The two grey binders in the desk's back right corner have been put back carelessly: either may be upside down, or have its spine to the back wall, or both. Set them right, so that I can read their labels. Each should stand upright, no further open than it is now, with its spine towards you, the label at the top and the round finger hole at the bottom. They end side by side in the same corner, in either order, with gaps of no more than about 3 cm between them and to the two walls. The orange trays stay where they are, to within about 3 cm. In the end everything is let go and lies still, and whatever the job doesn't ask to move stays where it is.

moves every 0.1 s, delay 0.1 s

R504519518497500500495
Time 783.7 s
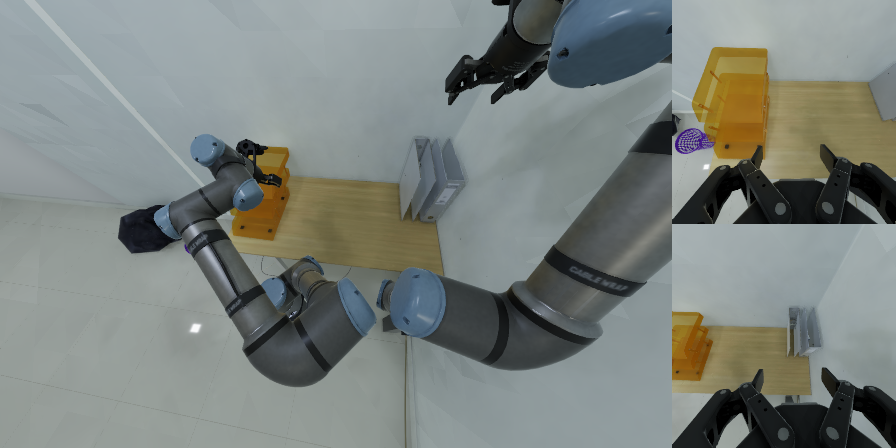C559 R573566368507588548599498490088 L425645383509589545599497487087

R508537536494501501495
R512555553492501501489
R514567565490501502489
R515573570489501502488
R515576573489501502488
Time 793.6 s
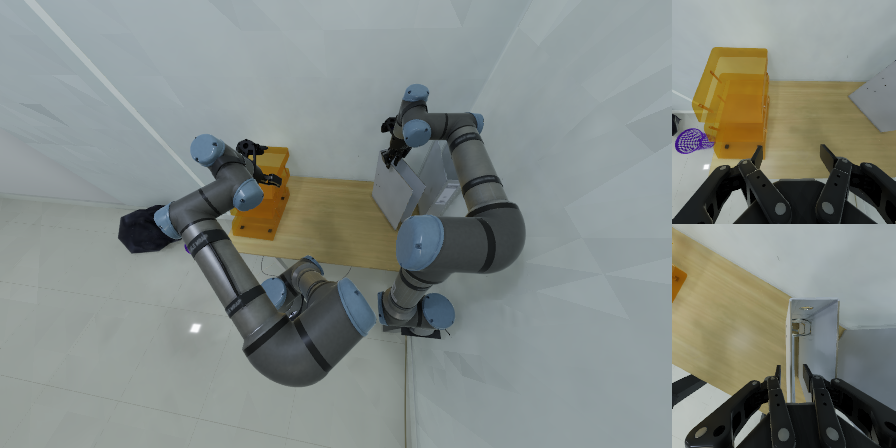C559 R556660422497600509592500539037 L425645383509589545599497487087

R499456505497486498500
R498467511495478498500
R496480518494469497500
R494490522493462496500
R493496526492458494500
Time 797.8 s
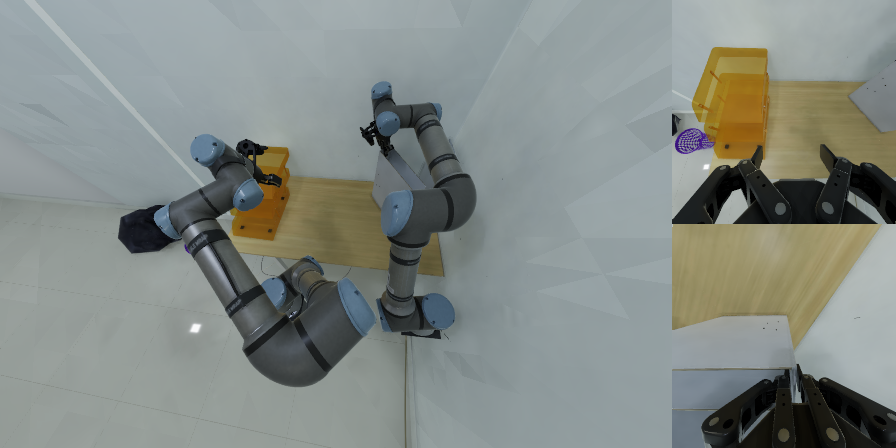C559 R554668451522597509461500592009 L425645383509589545599497487087

hold
hold
R501492500
R501483500
R501474500
R501466501
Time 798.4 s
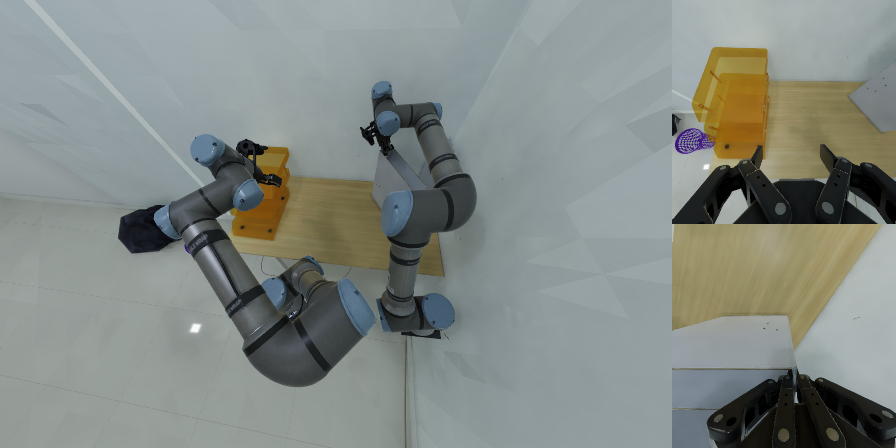C559 R554667450522597509461500592004 L425645383509589545599497487087

R499457500501499500497 L501497508505510504500
R497451498502499500497 L502494515511520507500
R486443490507495503497 L503491522516530510491
R476438483512491505497 L503489527521536512491
R465433474517487508497 L504487529524539511487
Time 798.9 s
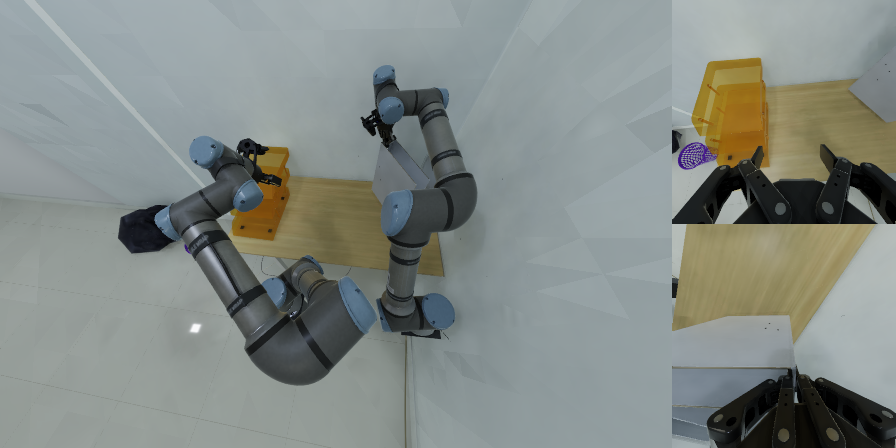C559 R553654450521597511460498592004 L425643386511586550597503474087

R458429469521484510497 L504486531525541510487
R453430465522482512497 L505486531527542508487
R451429464523481513497 L504485531527542506491
R450429463523481514497 L504486531528542503489
R449428462523481515497 L504486531528542500491
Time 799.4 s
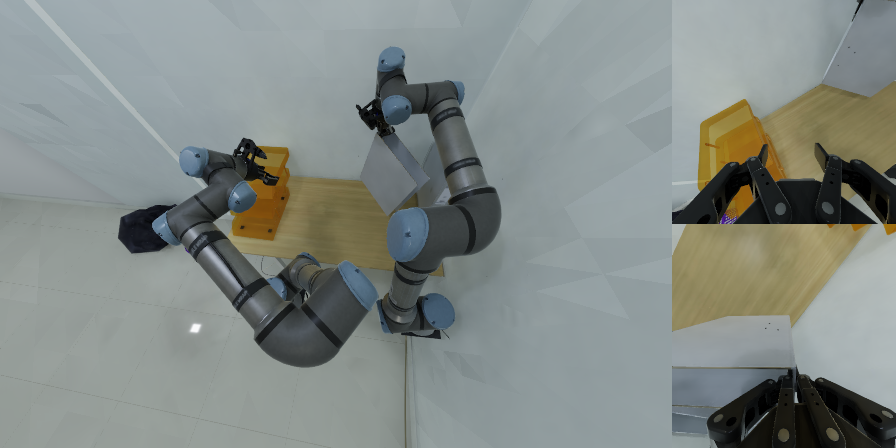C559 R541634441507594533448475582004 L427640395528573562576523439073

R449428462522481517497 L504484531529542498489
R449428461521481517497 L504484531529542495491
R449427461520480518497 L504483531528541493489
R450427461520481519497 L504483530527541490491
R450427461519481520497 L504483530527540488489
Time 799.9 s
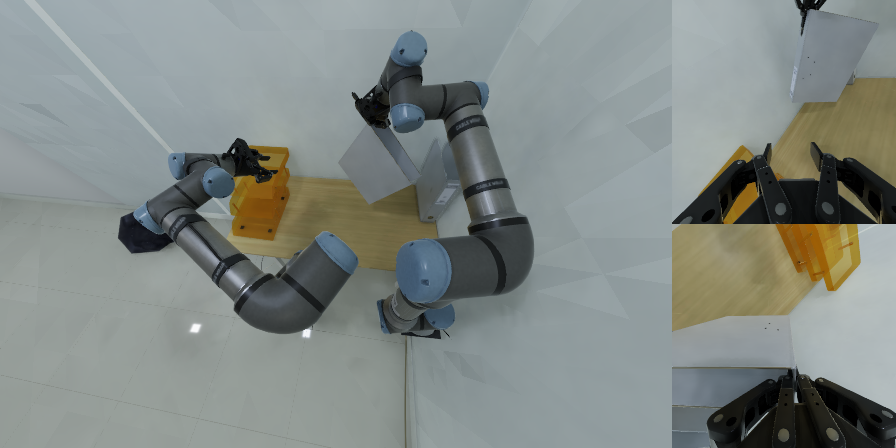C559 R526612429482584552440449562004 L429636404558554561544542421062

R450427461519481521497 L504484530527539487491
R453430463517482520497 L504484531528538485489
R455434464515483520497 L504484531530537484492
R460440468513484518497 L504483532532534481493
R464446471511486517497 L505483533533532479495
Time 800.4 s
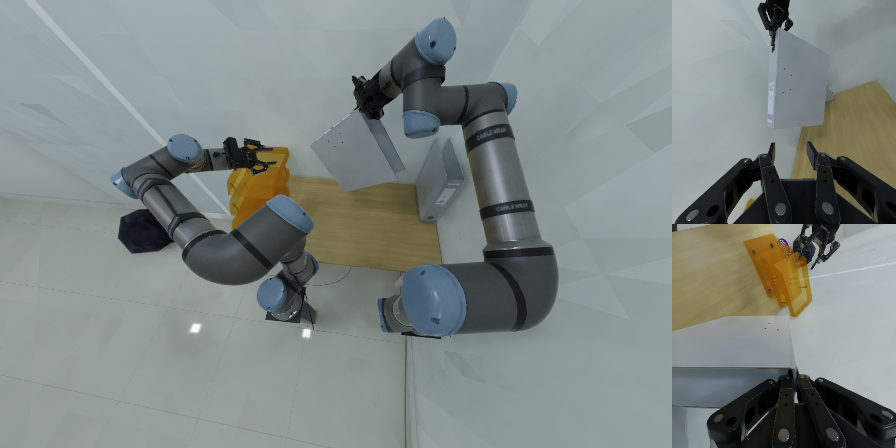C559 R511592418455567560444427539004 L430631412585531543519559421051

R469454475510488514497 L505482534535529477500
R473460478508490513497 L505482535537526475500
R479468483506492510497 L504482536538523472500
R483474486505494508497 L504482537539520469500
R489482491503496505497 L503482537539517466500
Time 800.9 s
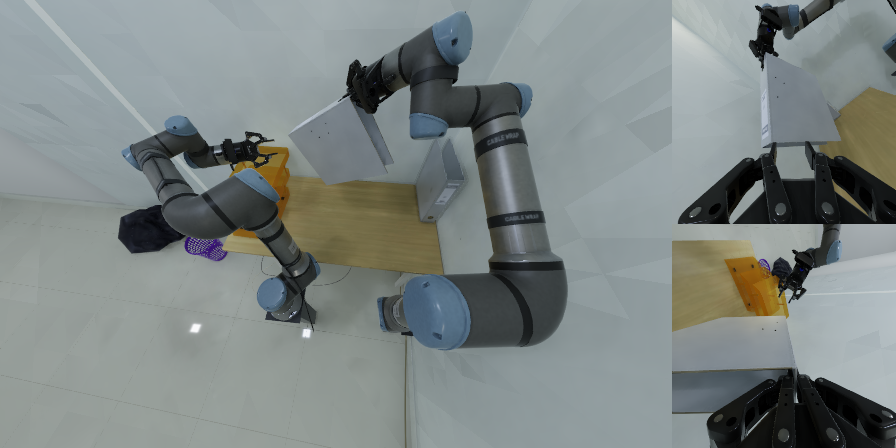C559 R502578411439553559451416526004 L431627421597501522513579440048

R493488494502497503497 L503482538539515463500
R497493497 L502483535535513463500
R499495499 L502485533530511465500
R500496499 L501488527523508470500
R500497500 L500491522518507476500
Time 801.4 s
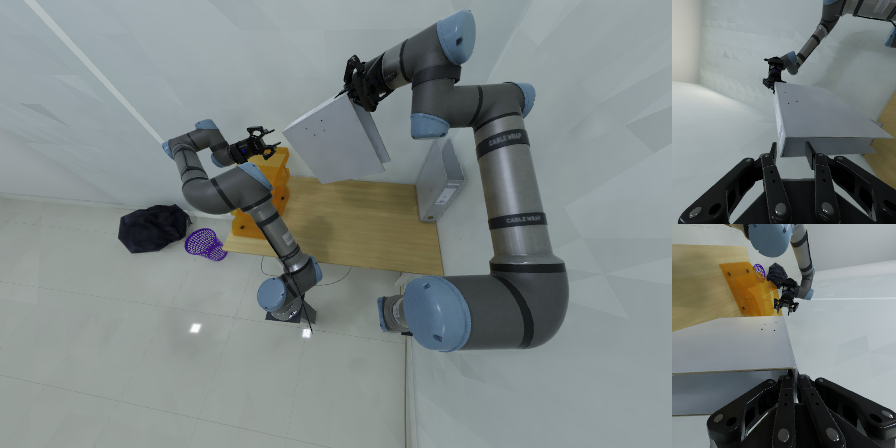C559 R500575409436550558453414523004 L432622430593464499534588468048

R500498500 L500494515511504483500
R500498500 L500497509507503490500
R500498500 L500499505503501494500
R500498500 L500500503502501497500
R500498500
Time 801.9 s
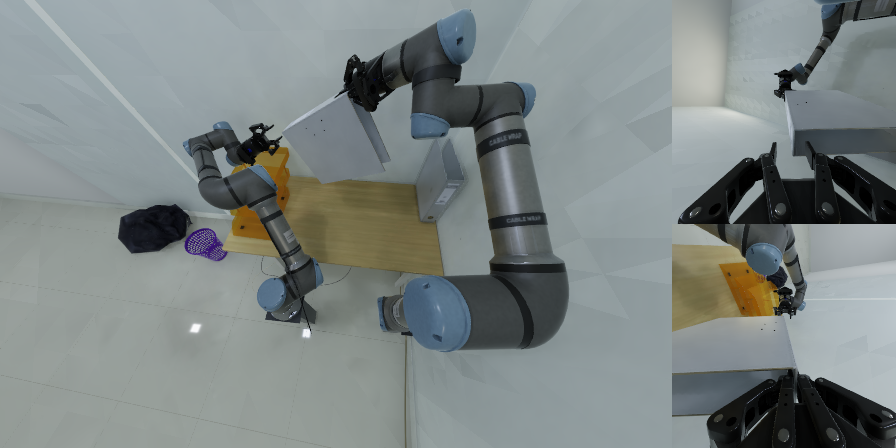C559 R500575409435550558453414522004 L432620435586450490547585477048

R500498500
R500498500
hold
hold
hold
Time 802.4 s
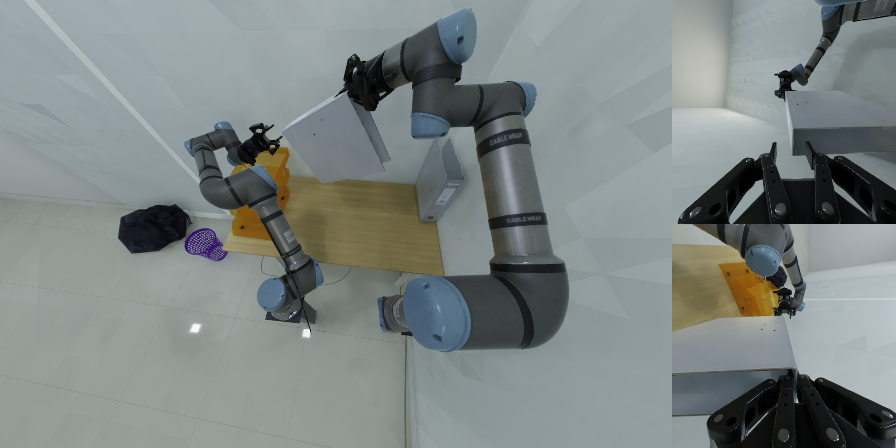C559 R500575409435550558453414522004 L432620435585449489548585477048

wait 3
L512497500500500499500
L523494501500500497500
L533489501500499497500
L540483500500499497500
L541479498
L541477496
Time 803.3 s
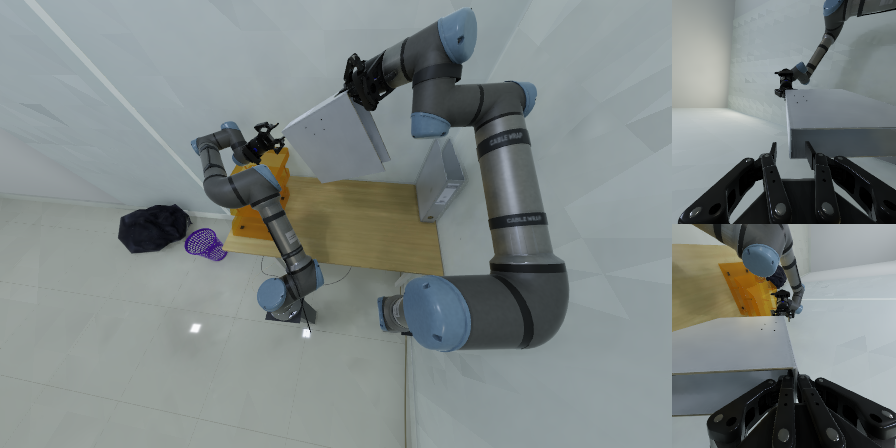C559 R500575409435550558453414522004 L439618435584447490550583477048

L536479496
L531481496
L521486497500500500460
L514490497500500500460
L507494498500500500460
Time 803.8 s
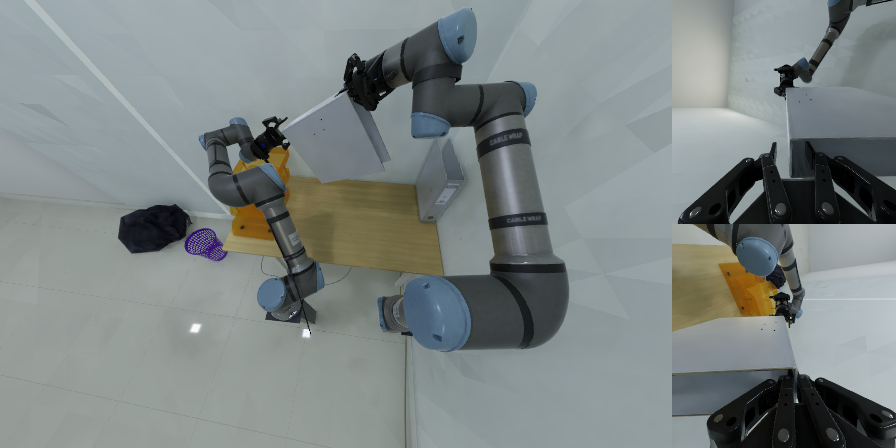C559 R500575409435550558453414522004 L449613435583446490551583477048

L504496498
L502498499500500500461
L501498499500500500476
L501499499500500500492
L501499499500500500492
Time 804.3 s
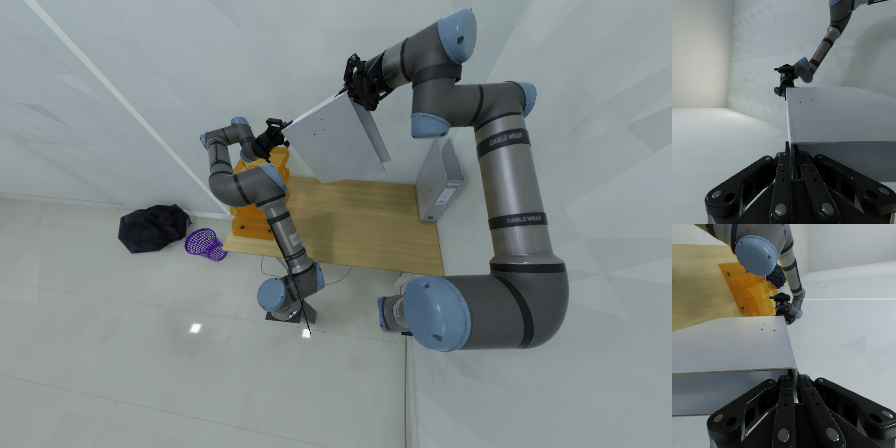C559 R500575409435550558453414522004 L450612435583446490551583477006

hold
hold
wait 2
R500499500500500500540
R500499500500500500540
R500499499500500500540
